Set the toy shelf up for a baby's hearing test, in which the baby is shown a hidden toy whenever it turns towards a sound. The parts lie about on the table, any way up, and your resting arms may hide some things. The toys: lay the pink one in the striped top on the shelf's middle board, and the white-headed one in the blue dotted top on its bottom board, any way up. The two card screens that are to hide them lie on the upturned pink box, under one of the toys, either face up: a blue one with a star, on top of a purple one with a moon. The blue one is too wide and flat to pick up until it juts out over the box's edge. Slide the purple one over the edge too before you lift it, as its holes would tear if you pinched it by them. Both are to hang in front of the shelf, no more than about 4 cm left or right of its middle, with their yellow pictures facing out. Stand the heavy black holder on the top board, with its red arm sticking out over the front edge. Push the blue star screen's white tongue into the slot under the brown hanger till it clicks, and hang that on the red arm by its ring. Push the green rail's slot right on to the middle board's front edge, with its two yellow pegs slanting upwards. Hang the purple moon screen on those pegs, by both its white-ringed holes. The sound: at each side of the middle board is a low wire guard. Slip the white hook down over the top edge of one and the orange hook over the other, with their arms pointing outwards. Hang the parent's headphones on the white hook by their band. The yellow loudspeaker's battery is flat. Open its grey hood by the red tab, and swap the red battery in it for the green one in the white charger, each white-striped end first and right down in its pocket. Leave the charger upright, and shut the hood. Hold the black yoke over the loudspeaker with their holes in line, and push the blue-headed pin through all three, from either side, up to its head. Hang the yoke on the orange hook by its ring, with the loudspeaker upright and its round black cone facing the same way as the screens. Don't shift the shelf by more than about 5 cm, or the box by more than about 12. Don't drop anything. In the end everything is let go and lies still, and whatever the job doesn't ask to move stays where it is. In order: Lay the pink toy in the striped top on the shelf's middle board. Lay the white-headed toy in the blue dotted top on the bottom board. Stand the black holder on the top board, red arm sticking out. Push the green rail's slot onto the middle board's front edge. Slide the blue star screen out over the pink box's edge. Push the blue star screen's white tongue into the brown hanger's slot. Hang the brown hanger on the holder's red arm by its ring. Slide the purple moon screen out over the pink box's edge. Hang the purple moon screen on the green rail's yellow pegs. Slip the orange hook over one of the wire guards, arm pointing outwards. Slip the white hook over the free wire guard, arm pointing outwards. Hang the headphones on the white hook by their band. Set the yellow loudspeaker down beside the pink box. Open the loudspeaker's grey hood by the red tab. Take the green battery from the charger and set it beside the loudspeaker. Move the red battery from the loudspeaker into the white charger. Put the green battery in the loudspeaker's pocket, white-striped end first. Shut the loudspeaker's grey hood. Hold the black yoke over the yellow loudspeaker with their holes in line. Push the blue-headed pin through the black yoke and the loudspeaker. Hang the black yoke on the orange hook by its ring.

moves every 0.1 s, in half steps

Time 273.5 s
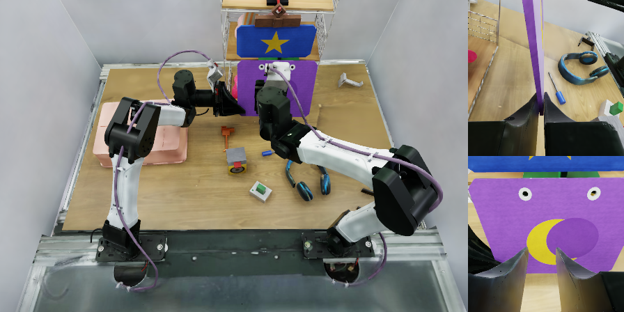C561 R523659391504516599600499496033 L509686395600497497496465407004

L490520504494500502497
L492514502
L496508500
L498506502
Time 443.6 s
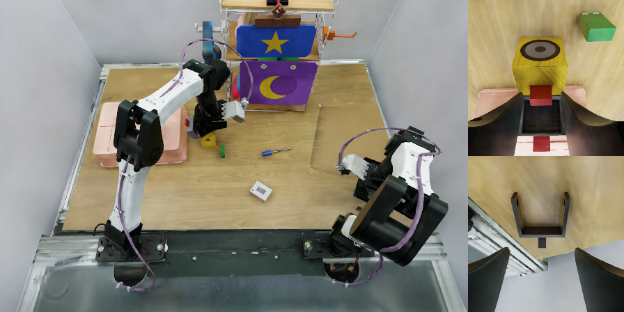C561 R605705322501600498543501590081 L475703385512599502501502400046

L508498502
L506498500
L506498500
L504498498
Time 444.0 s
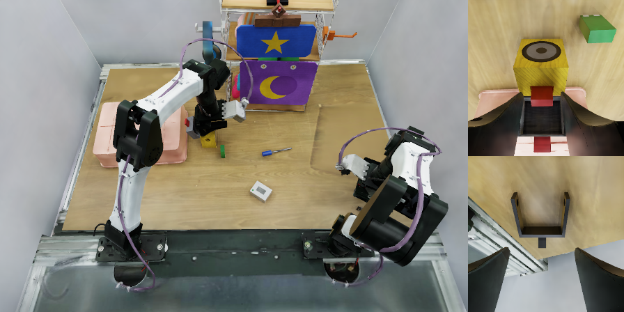C561 R605705322501600498543501590081 L475703385513599502501502400046

L504498500
hold
hold
hold
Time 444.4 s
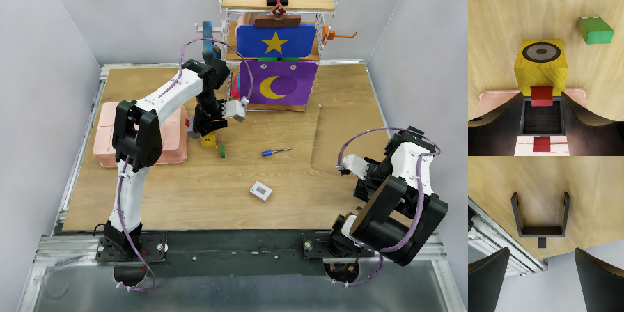C561 R605705322501600498543501590081 L476703385514599502501502400046

L500502500500500500460
L500502500500500500460
L500502500500500500466
L498502500500500502476
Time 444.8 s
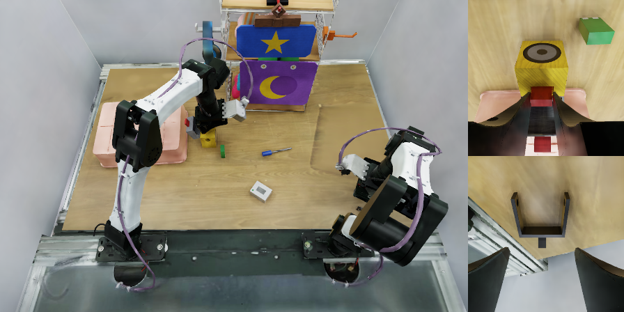C561 R605705322501600498543501590081 L476703386514599503500502400026

L498502498500500502476
L498502498500500502476
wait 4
L500474502
L502448502502500500490
L504424496500498500490
L508410490
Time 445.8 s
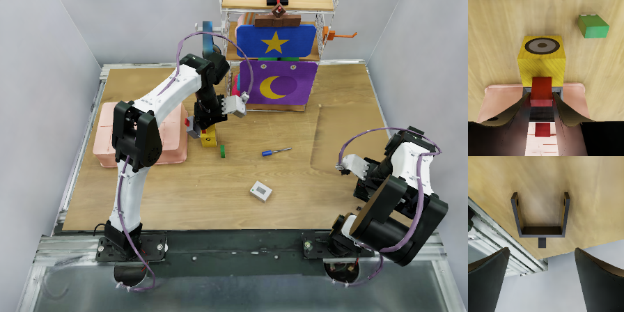C561 R605705322501600498543501590081 L476696386516599504501504400026

L524426465498486502490
L539448440496476502490
L542474428492472504490
L554474421496466502490
